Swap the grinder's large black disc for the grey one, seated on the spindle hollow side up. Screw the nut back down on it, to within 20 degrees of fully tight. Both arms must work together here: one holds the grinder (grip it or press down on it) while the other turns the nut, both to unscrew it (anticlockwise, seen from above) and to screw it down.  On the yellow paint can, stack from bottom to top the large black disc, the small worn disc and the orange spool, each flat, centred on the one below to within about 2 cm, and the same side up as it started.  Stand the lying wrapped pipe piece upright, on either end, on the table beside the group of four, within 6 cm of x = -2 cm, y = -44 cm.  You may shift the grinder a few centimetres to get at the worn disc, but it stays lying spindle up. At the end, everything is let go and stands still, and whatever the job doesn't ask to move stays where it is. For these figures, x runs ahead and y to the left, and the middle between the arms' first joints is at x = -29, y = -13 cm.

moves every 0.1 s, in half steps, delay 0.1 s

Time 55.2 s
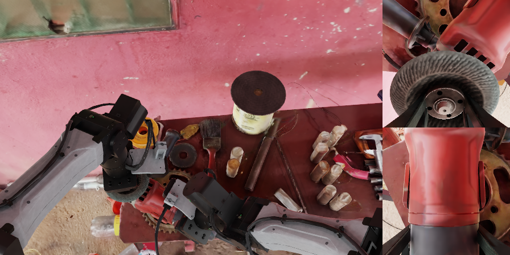C560 R493702307445580525544502590056 L462688323499600506518506402039

R504500501 L505500503499526504490
R504500501 L503500503499526504490
R504500501 L501500504499524504490
R504500501 L500500502499522504490
R504500501 L498500500499522504490
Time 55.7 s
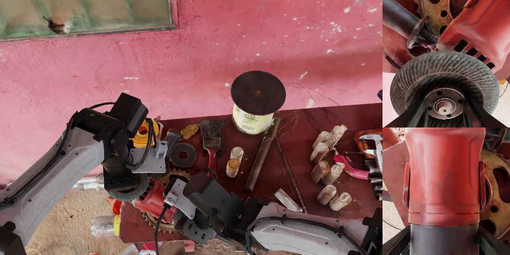C560 R493702307446580525545503589056 L462688323499600506516506401039

R504500501 L498500499499520504490
R504500501 L498500499499518504490
R504500501506496499490 L498500499499516504490
R504500501506496499490 L498500499501514504490
R504500501 L498500499501512504490
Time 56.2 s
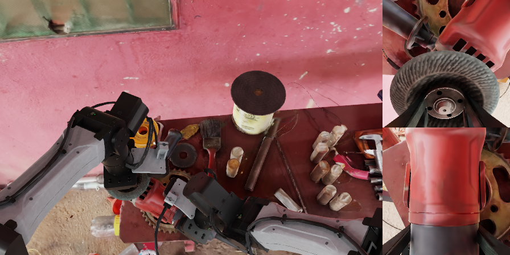C560 R493702307446580525546503589056 L462688324499600506512506401039

R504500501 L497500497500508502490
R504500501 L499500496500508502490
R504500501 L500500498500506502490
R504500501 L499500496
R504500501 L500500498
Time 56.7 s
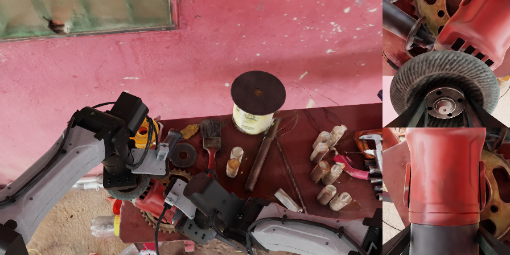C560 R493702307445580526546503589055 L462688324499600505509506401039

hold
hold
hold
hold
hold
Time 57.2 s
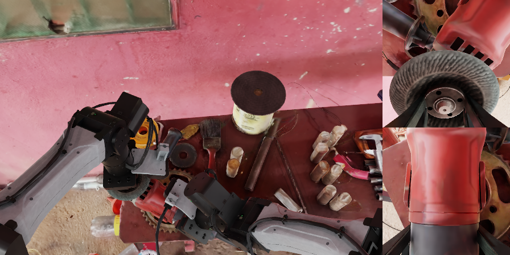C560 R493702307445579526545502589055 L462688324499600506509506401039

hold
hold
hold
hold
R500500498500500498530 L498500499500502500514
R500500498500500498530 L498500499500502500509
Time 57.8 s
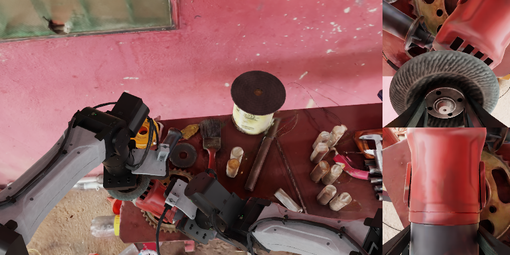C560 R493702307445579526543500590058 L462688323497600506505506400041

R499502496494506501523 L502502501499488496505
R500526490480514501500 L505504503500472492500
R501538487475516500500 L507504503500466490500
R501536487476518502500 L504504501500466492500
R499520488478518503500 L506498499498468492500
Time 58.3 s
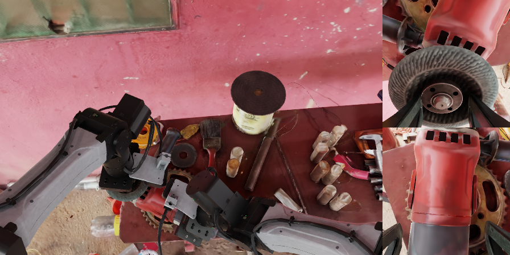C560 R493699309445578530538492592084 L461688323494600506492506401048

R498498490482516504500 L508490498498470492500
R496470493485512506500 L503470497500470492500
R495446495487510507500 L501452498502470491500
R487412499492510510500 L484432493507456484500
R484386504495510513500 L467416491512442479500
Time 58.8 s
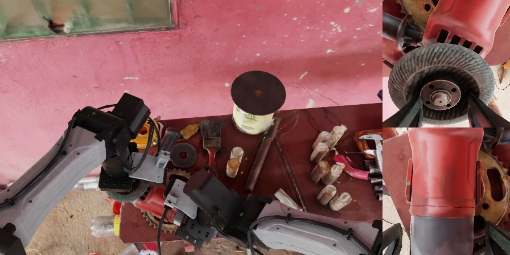C560 R495699308449582526540496591084 L460686321494600504497503400048

R485382524495516513500 L442408491519420469500
R493392541492520510500 L424420481519406465500
R508420572489530505500 L413434471514396462500
R518442594488536503500 L413440471513394460500
R523486610485542497500 L416440472512392456500
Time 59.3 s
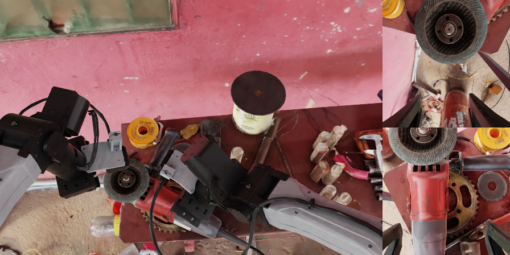C560 R495678317451582530547496588084 L444669316506598517539513409048

R530526612480546492500 L416438474514392456500
R530562604479548490500 L423442477512398456500
R529578600482548492500 L429448477510404457500
R517582582484542493500 L451464483506422462500
R506578572488538494500 L469476489503438467500
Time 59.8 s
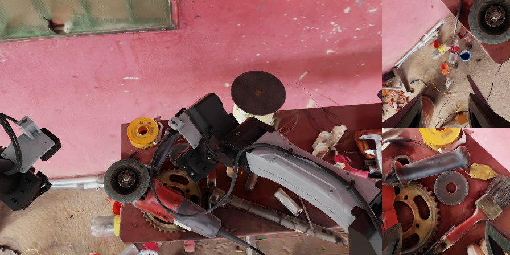C560 R501686339465588532565499576084 L425656311511593535584511446048

R490562556494530499500 L488490494498458474500
R481548543497524503500 L498498499497470480500
R482532529497518505460 L502500501496476482500
R485522522497516505460 L503500503496478484500
R491510514497516505478 L501500504497478486500
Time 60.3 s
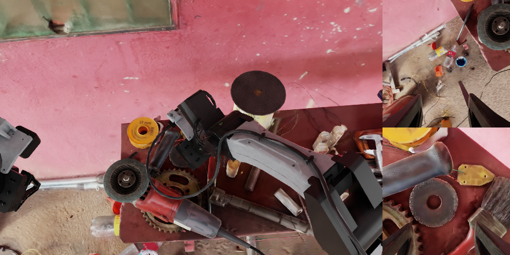C560 R499698348471590532572498570054 L422654309513592538591505458048

R494506510497514505495 L501500504497480488500
R497504507497514505500 L501500504497482488500
R497504507497514505500 L501500504498484490500
R497504507497514505500 L499500502499488494500
R497504507497514505500 L499500502497492497500
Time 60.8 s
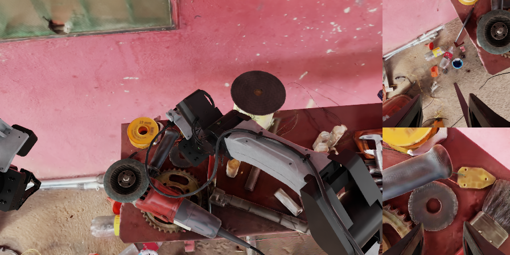C560 R498699349471590532572499569040 L422654309515591538593500464048

R499504504497512505500
R500504502499510502500
R500502502499506502500 L499498504
L499496502
L499496502
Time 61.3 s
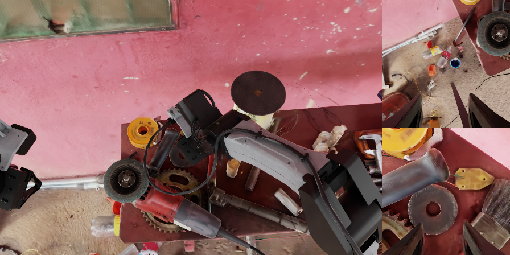C560 R498699350471590533576501565040 L422654309515592537594498467048

L499494502
L499494502
L499496502
hold
hold
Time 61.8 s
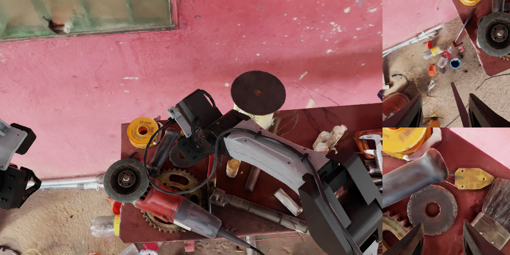C560 R498699350471590533576501565040 L422654309515591538594498467048

hold
R498506500
R499510502
R497522507
R496528511
R497534513
R495532513
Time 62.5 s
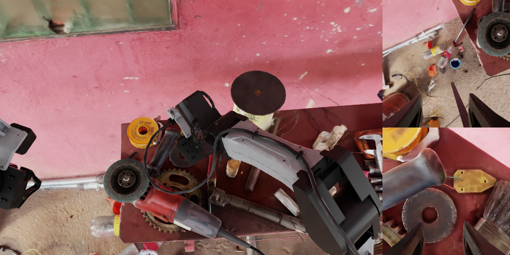C560 R498703351471590533577501564040 L422654309515591538594498467048

R493522512
R492512510
R494502508
R495496505
R495494503
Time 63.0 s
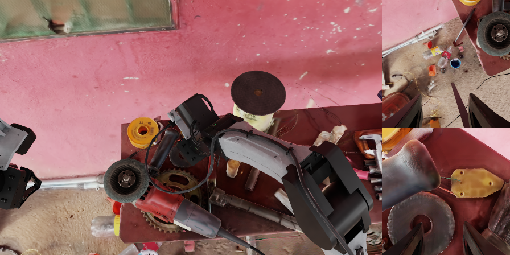C560 R498708353472590533577501564040 L422654309515591538594499467048

R495494503
R495494503
R495494503
R494496501
R496498501
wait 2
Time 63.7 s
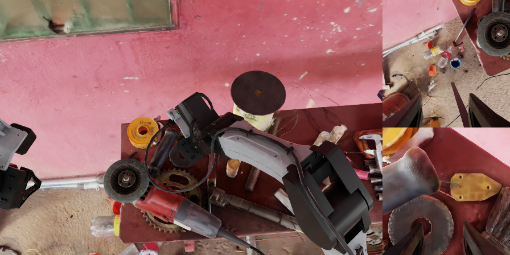C560 R497707354471590534576500565040 L422654309515592538594499467048

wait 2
R500502498
R500506498
R501512496
R503518493
R504524491
R507532488
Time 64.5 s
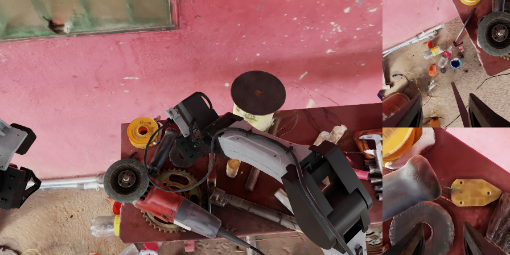C560 R496707355469588535576500565040 L422654309515592538594499467048

R509536486495500495500
R510536483495500495500
R510530483495500495500
R512526481494500493500
R512524481494500493500
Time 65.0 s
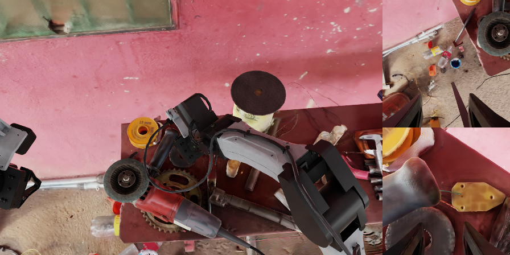C560 R496709356469588536576500565040 L422654309515592538594499467048

R512522483495500495500
R512522483495500495500
R512522481495500495500
R509516486497500495500
R506510490
R505506495
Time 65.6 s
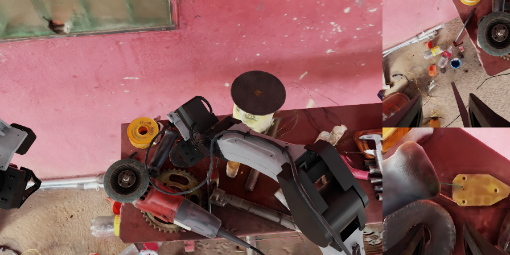C560 R497711354470589534576501565040 L422654309515592538594499467048

R507508494
R505506495
R505506495
R505506495
R505506495
R505506497
R503504497
R503504497
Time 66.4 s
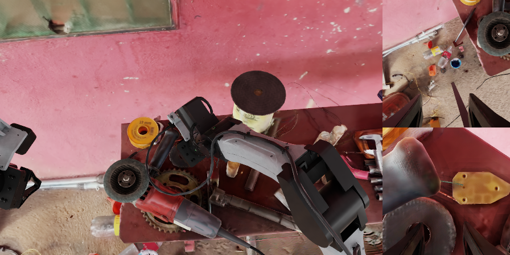C560 R497711354470589534576501565040 L422654309515592538594499467048

R504504499
R502504500
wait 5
R502502500500502500475
R502502500500502500475
R502502500498500500485
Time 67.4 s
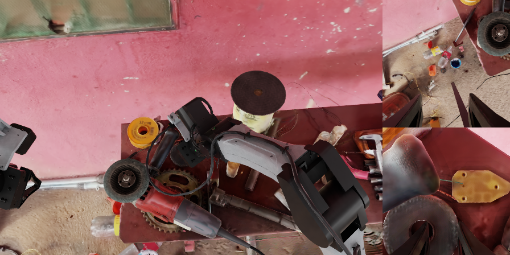C560 R497711354471589534576500565030 L422654309515592538594499467048

R500502500498500500487
R500502500500500500487
R500502500500498500487
R502500500
R502498500
R503494497
R505490497
R507484494498498499490
R509478494497498497490
R512472491495498495490
R511466493495498495490
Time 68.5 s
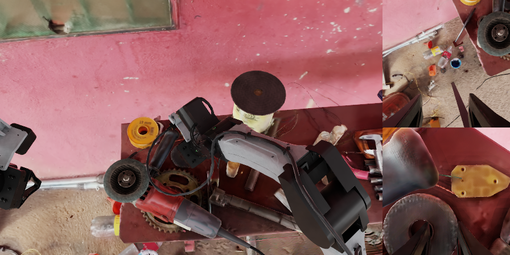C560 R499711352473591532577500564029 L422654309515592538594499467048

R510460498495498495490
R508454500495498495490
R503442497
R497432497497494507490
R494404499505494513490
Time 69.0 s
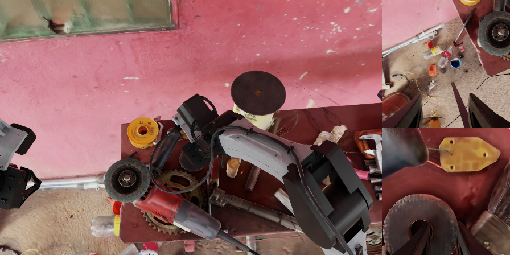C560 R504710349482595526578497562028 L422654309515592538594499467048

R489378498513494520490
R475338508523496528490
R469308509528500531490
R460286515525504529490
R449274520520508526490
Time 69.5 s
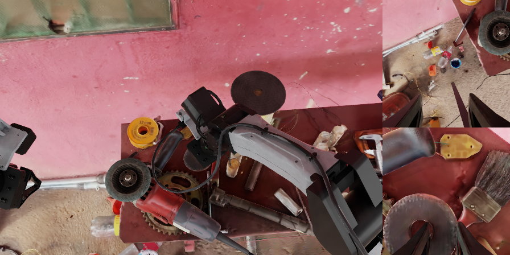C560 R507696345483595526578497563028 L422654309515592538594499467048

R457284537522510526490
R474308547522510526490
R523368563517510521490
R555414580514510517490
R587448591509508514490
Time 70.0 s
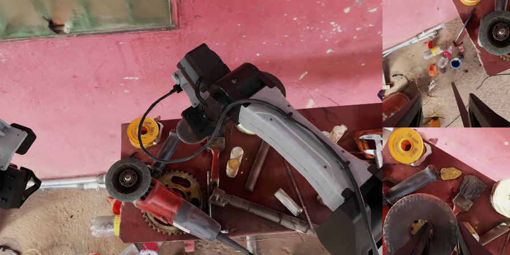C560 R507667350480592533582498557028 L422654309515592538594499467048

R593454591507504513490
R586448587509498514490
R579442586512496516490
R572448580514494515490
R567454577514492515490
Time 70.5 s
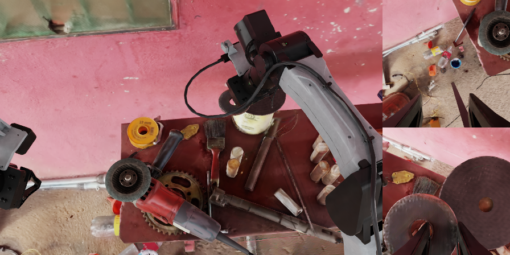C560 R531667368484593533587497549028 L422654309515592538594499467048

R550470564514490515490
R538480557514490515490
R523486548514490515490
R517490545516490515490
R509486537513490513490
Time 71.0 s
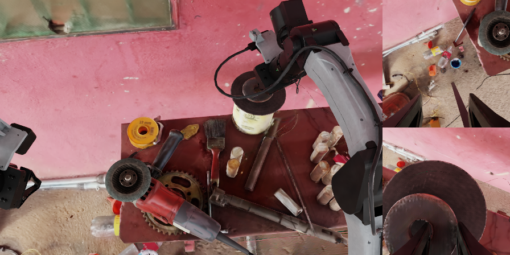C560 R545671378484593534588498548028 L422654309515592538594499467048

R504486526511492512490
R494478520511492512490
R490470517511492512490
R489466515511494512490
R490466517511494514490
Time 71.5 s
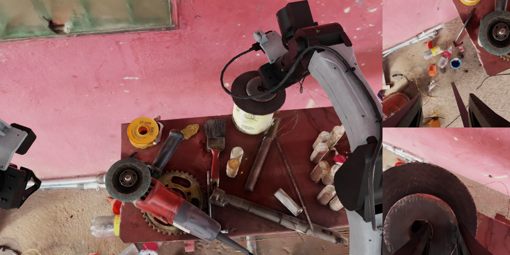C560 R547674380483593534587498550028 L422654309515592538594499467048

R490466517511494514490
R490466517511496512490
R491468512509496510490
R490470510508498508490
R494472510510498506490
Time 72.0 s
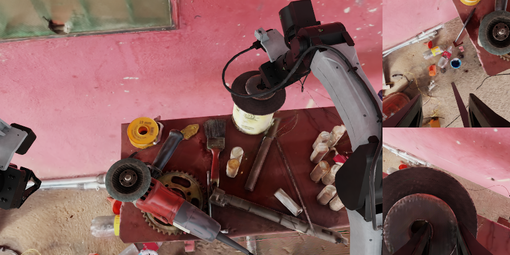C560 R546673381479591535586501551028 L422654309515592538594499467048

R497480507507500503490
R500486502
R502486500
R502486500
R502488500
R502488500
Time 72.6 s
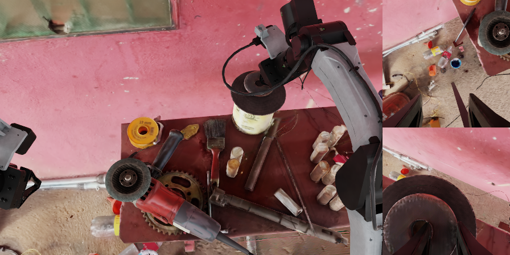C560 R545672382477590537586501552028 L422654309515592538594499467048

R501490498
R502490500
R501492498
R501492498
R501492498
R501494498
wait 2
R502504500
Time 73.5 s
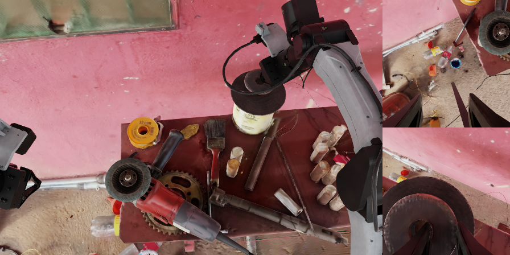C560 R545670382476589538586501552028 L422654309515592538594499467048

R502504500
R500504498
R500504500
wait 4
R500508498
R501512496
R502522489
R501528485
R501528485
R499526488
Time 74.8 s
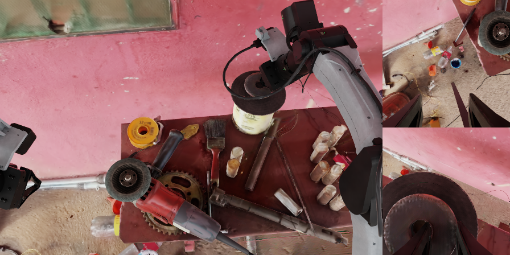C560 R546673381477589538586501551028 L422654309515592538594499467048

R500520492
R498516492
R499510494
R497506497
R497504497
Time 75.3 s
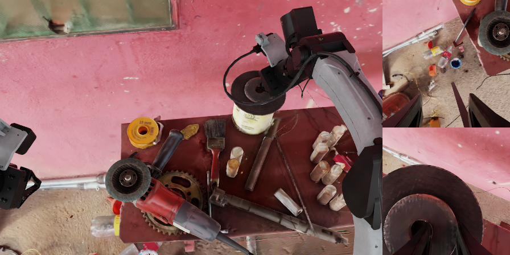C560 R546675380477590537586501551028 L422654309515592538594499467048

R498504499
R498504499
R497504497
R499504496
hold
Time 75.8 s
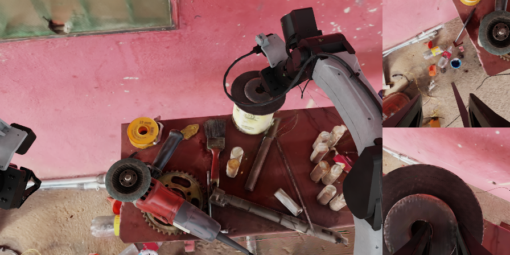C560 R546676380477590538586501551028 L422654309515592538594499467048

hold
hold
hold
R500500500500498500514
R500500500500500500511
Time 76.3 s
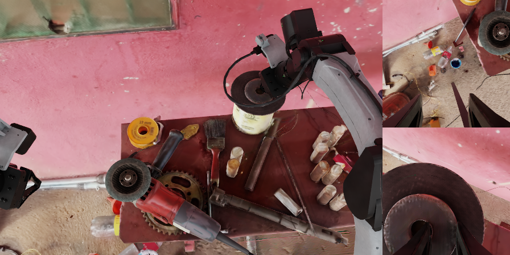C560 R546676380477590538586501551029 L422654309514592538594499467048

R498500500500498500507
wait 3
R500498502
R500496502
R499486504
R499478506
R498466509
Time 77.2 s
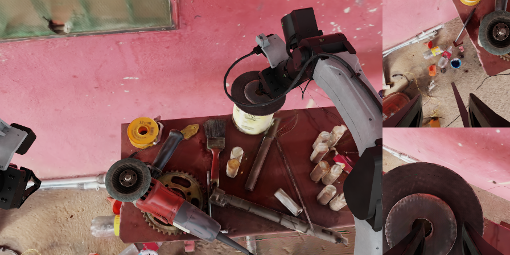C560 R546675379477590538586501551038 L422654309514592538594499467048

R499468504
R483476498
R470480493
R428490484500494502500
R387500475501492504500
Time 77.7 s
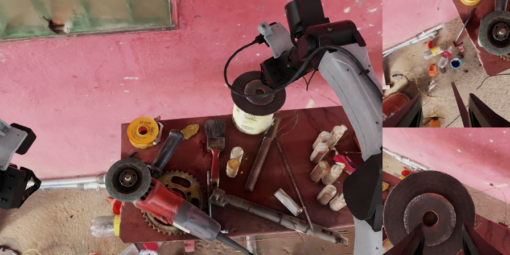C560 R544666378476589539586500552038 L422654309514592538594499467048

R358516465501490504500
R353530458501492504500
R359546457499494504500
R365554457499496502500
R368560461500496502540
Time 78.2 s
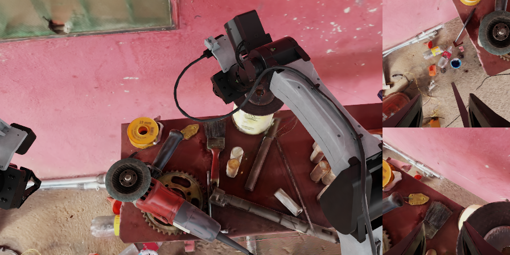C560 R514667371468586540579500561038 L422654309514592538594499467048

R366572461498496500540
R368594461493496497538
R367608465493496496521
R378606479498496499510
R391592490500496502500
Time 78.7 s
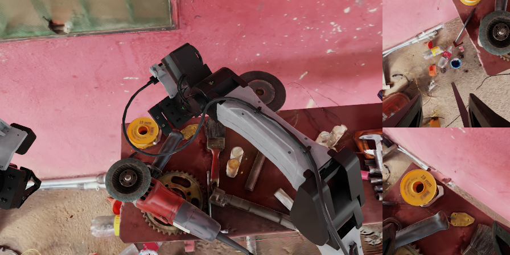C560 R485677362462583540573501568098 L422654309514592538594499467048

R417586503502496501500
R433590511502496501500
R453584511
R464574506497498497500
R476550503
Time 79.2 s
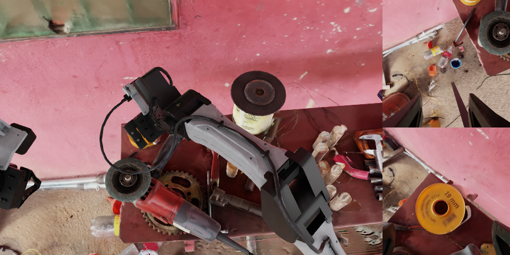C560 R471690362458581540570501571098 L422654309514592538594499467048

R481534505
R484526504
R486528501
R488534501
R489536498
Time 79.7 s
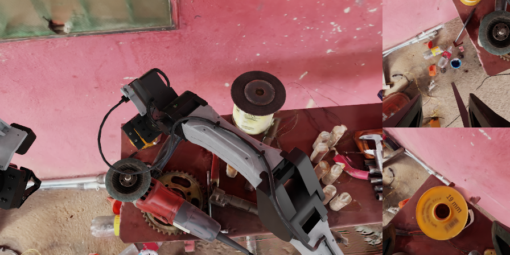C560 R469690363457581541570501572098 L422654309514592538594499467048

R491534498
R495520497
R498504500
R499494504
R499494502
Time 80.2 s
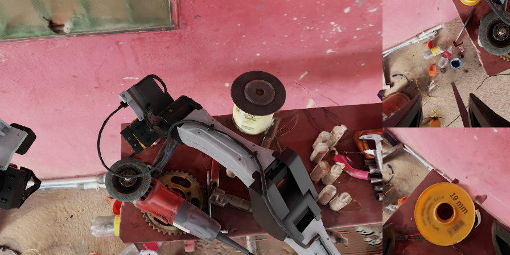C560 R468696362459582539570501572098 L422654309514592538594499467048

R500496502
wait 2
R499506502
R497512505
R492526510
R489542515
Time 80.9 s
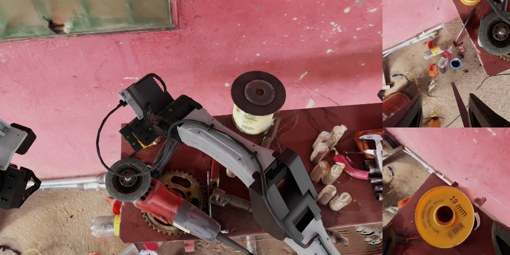C560 R467695363458582540570501572098 L422654309514592538594499467048

R491554512
R493556512
R496544507
R497534507
R499524504
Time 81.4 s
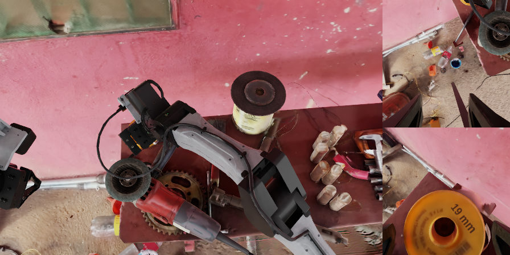C560 R465704366459582540570501572098 L422654309514592538594499467048

R502522501
R506522499
R505524497
R507524496
R507522496
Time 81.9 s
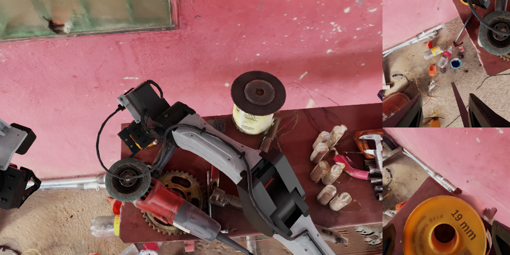C560 R464704366457581541570501572098 L422654309514592538594499467048

R507522496
R507520496
R507520496
R507518496
R505514497
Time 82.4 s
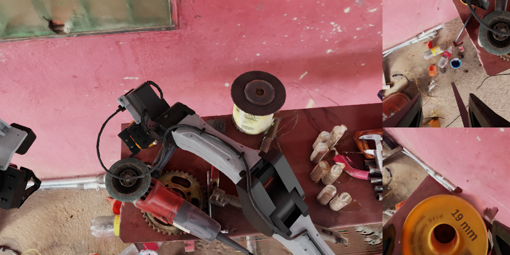C560 R464705366458581540570501572098 L422654309514592538594499467048

R506512499
R504508499
R504504499
hold
hold
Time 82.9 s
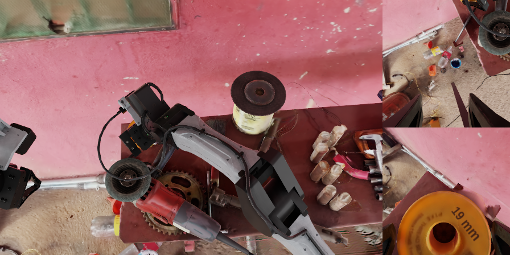C560 R465707366459582540570501572098 L422654309514592538594499467048

hold
hold
R500500500500498500472
R500500498500498500472
R500500498500498500483
R500500498500498500483
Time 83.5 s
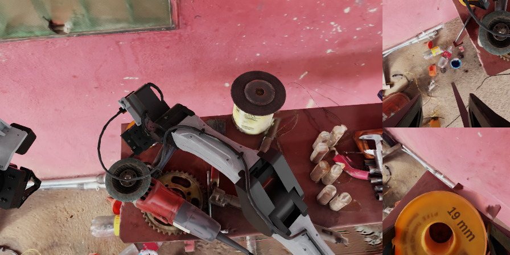C560 R465707366459582540570501572088 L422654309514592538594499467048

R500498498500500500483
R498494499502500501490
R498488500
R498474500503500503490
R494458501505500505490
R492432502508500508490
